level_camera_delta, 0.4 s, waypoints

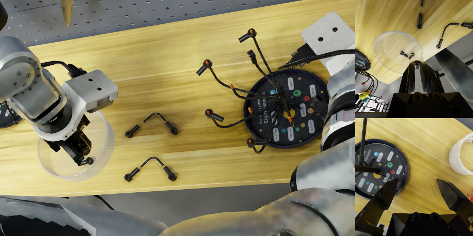R 4 681 351, -17 87 46, 89 -7 45, 82. L -370 634 293, -14 99 -3, 67 8 -74, 10. Camera 697, -30 85 43, 94 33 0

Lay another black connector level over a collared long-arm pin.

R501502497498501499501 L565475497544525475494
